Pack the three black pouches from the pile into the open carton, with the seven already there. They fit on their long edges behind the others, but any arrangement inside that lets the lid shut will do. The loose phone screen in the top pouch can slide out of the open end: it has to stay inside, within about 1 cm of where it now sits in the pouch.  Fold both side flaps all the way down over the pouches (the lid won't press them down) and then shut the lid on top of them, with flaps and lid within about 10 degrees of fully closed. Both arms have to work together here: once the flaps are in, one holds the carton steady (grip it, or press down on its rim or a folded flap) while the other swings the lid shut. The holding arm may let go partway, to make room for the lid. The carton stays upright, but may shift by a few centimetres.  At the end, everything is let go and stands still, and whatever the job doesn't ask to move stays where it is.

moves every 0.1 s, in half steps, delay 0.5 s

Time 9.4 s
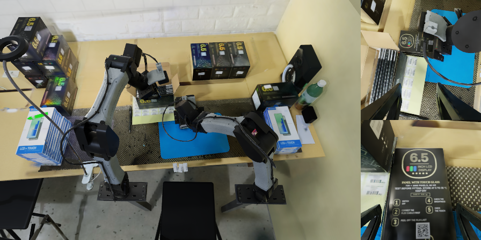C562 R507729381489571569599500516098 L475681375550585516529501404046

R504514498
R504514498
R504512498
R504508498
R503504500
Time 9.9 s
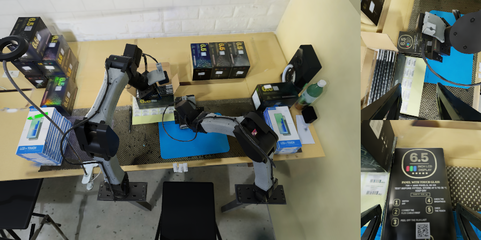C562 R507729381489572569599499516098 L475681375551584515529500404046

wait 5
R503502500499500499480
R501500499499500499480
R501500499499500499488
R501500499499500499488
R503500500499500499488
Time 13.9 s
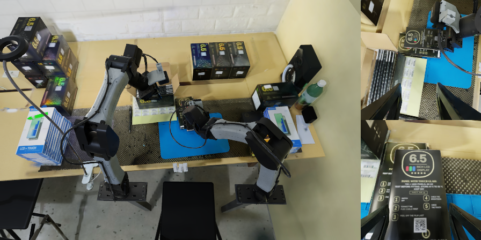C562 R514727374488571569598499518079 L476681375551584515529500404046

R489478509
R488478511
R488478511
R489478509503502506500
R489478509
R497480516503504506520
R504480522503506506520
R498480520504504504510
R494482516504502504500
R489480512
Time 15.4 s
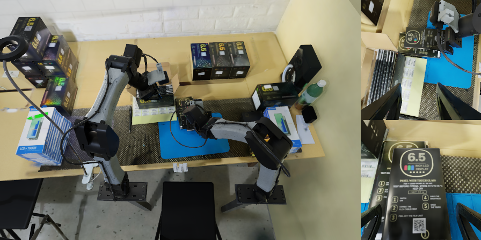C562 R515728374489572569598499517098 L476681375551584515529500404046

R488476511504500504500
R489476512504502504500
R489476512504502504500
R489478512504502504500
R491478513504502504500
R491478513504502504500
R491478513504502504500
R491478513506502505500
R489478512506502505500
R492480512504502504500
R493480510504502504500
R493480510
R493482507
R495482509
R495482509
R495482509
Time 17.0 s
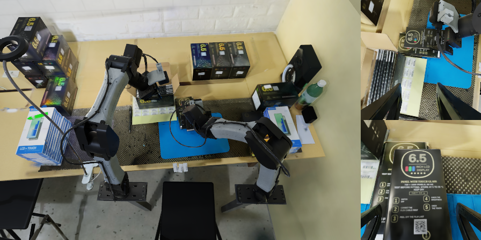C562 R514727374488571569598500517098 L476681375551584515529500404046

R495482509
R495482509
R496484507
R497488506
R500492503
R501494501
R501496501
R501496501
R501496501
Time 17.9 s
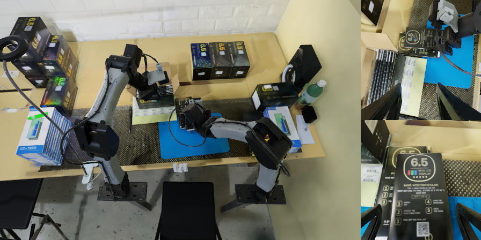C562 R513726375487570570599501517098 L476681375551584515529500404046

R501496501
R501496501
R501496501
R501496501
R501496501
R501496501
R503504500499500499500
R503512500
R504520498496500496500
R504530496494500495500
R504536496493500493500
R505538494494498492500
R504530496494498495500
R501522496
R501520496
R501520496
R501518496
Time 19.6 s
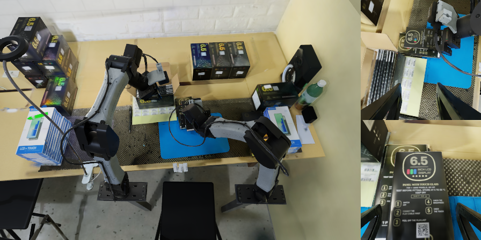C562 R514728375489572569599499517098 L476681375551584515529500404046

R501518496
R501518496
R501518496
R501518496
R501516496
R501512496
R500506497
R500504497
R500506497
R500506497
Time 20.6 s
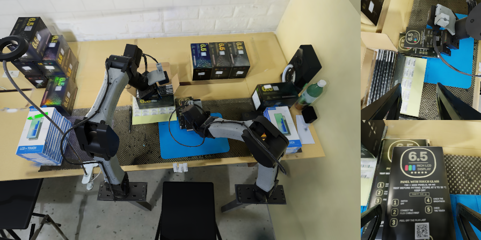C562 R514730375490573568599498517098 L476681375551584515529500404046

R500506497
R500504497
R500504497
R500504497
R500504497
R500504497
R500504497
R500506497
R500508497
R501510499
R500510497499500499500
R500508497
R500506497
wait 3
R501502499500500500480
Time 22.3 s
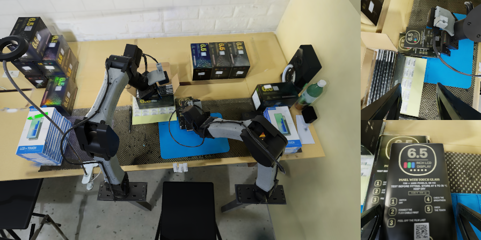C562 R514731375490573567599498517098 L476681375551584515529500404046

R503502500500500500480
R501502499500500500487
R501502499500500500488
R501502499500500500488
hold
hold
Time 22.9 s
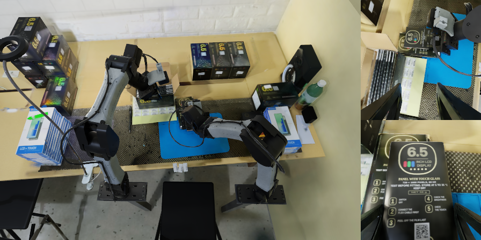C562 R514731375490573567599498517091 L476681375551584515529500404046

R506468500514500499490
R511434499530500500490
R516416488541500499490
R513396479550500499490
R506396478550492478490
R505402480546488455490
R490404496547488445490
R478408507548488441490
R477406517551474449490
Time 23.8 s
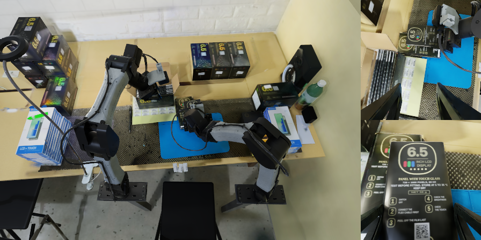C562 R518729371492567573598493518091 L476681375551584515529500404046

R477404525550462459490
R473430530547452459490
R468448530546446455490
R448434537549442461490
R437426540550440462490
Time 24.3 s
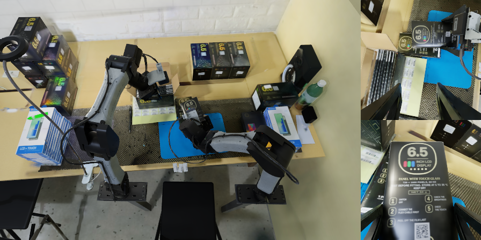C562 R515720367497551586587458527091 L476681375551584515529500404046

R428414538553438465490
R420400535556436470490
R425414524558434477490
R427432512561432483490
R421422507567430491490
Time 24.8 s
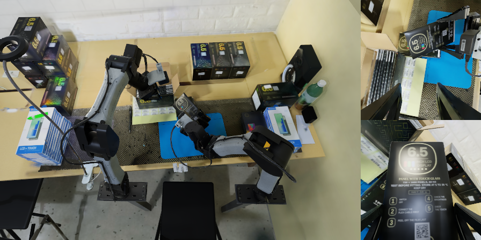C562 R510716371481536591557429540091 L476681375551584515529500404046

R415406504572428498490
R412396499574426502490
R411386495577424504490
R419388492571432508490
R431398484566440508490
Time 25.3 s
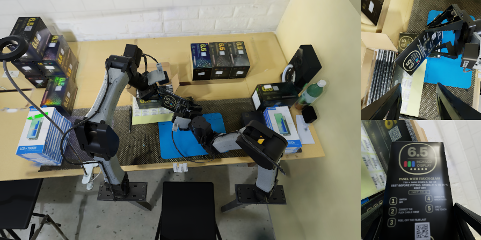C562 R500712376452520586526410535091 L476681375551584515529500404046

R447414482553452507490
R459426482544460508490
R467434483534470507490
R472440486529478510490
R481452485519484509490
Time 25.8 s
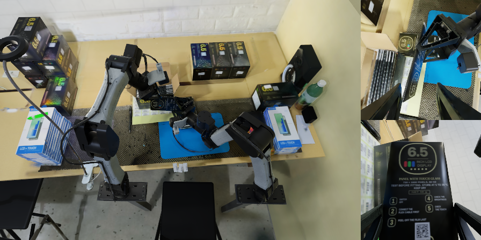C562 R488706378423500563511402514091 L476681375551584515529500404046

R488466486512488511490
R491468489508492510490
R494470489508492510490
R494482495502496507490
R497494497497498503490
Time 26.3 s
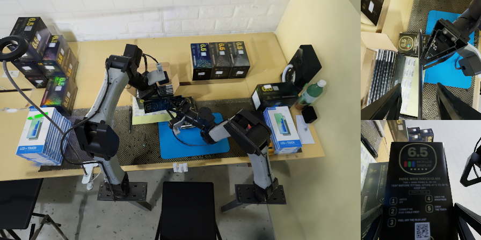C562 R482703375413494549509400504091 L476681375551584515529500404046

R497494500
R499494501
R497492500
R497492497
R497492500
R497492500
R497492500
R499492499
R497492500
R497492500
R499492499
R497492500
R499492499
R497492497 L495496493503500497500
R499492499 L492492488507498495500
R497492500 L491510483507498493491
R497492500 L490512491511498491491
R497492500 L492504500515498489491
R497492500 L495498512518498492495
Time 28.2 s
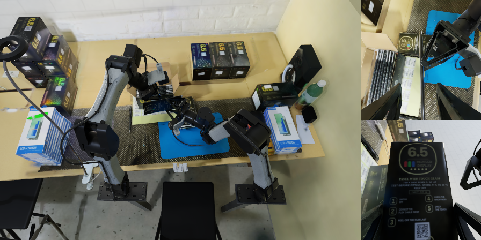C562 R482703375413494548508400504091 L475681375551585515529499404046

R497492500 L499500516517500493495
R497492500 L501504517512500495500
R499492499 L501498517510500495500
R497492500 L501496514510500495500
R499492499 L499494513508500497500
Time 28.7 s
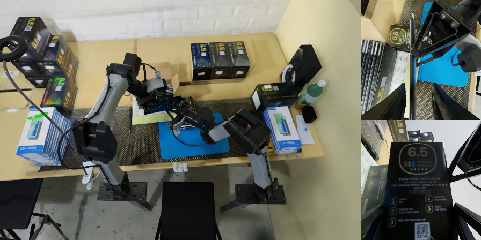C562 R482703375413494548508400504091 L474690371552585511530494405034

R499492499 L498498511506500497500
R499492499 L498494511506500497500
R499492499 L499494510506500497500
R497492497 L499494510506500497500
R499492499 L499494510506500497500
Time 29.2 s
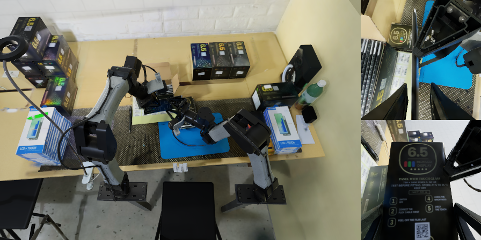C562 R482703375413494548509401505091 L474693372553584512530494405031

R499492499 L499494510506500497500
R497492500 L499494510506500497500
R497492500 L499494510506500497500
R499492499 L502496507
R497492500 L502498504
R499492499
R499492499
R497492500
R497492500
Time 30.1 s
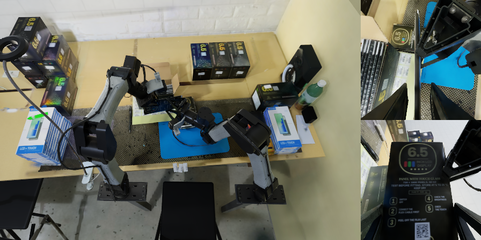C562 R482703375413494548509401506091 L474692373554583513530496405031

R497492500 L500498500501502501469
R497492500 L500500500501502501469
R497492500 L500498500500500500489
R499492499 L500498500501500501495
R499492499 L500500500501500501495
R497492500 L500500500501500501495
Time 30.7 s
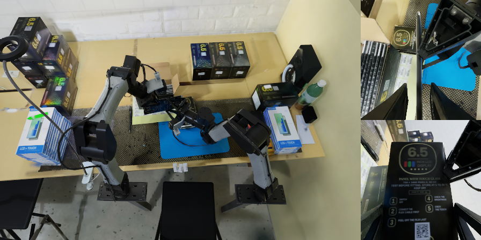C562 R482703375413495548509401506091 L474692373554583514530496405011

R500494500501500501514
R499492501501500501508
R500492500501500501506
R499492501
R499492501 L499496501
R500492500 L500496500
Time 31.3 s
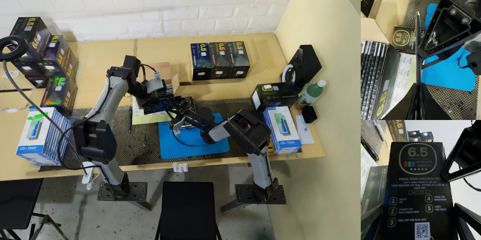C562 R482703375413495548509401506092 L474692373554583514530496405007

R511472488504500504500
R521452476509500508500
R538464475499510504500 L497496500
R555474477492520500500 L497496500
R559472486484530499500 L493474502506508511495
R556478494479538497500 L487452502508516521495
R552488496473540497500 L480420517517526529495
R552498496470542495500 L476410524520534534495
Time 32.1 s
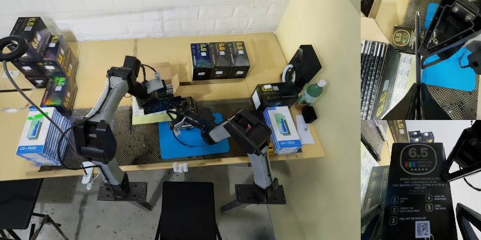C562 R484704373413496548508401507098 L474693373554583514530496405007

R556508497466544493500 L467432546521524543495
R559512500464544492500 L459458563521512548495
R551498503470540495500 L456486584521500540495
R541488508476536497500 L454500602521494530495
R536494505480530495500 L467514591516498515495
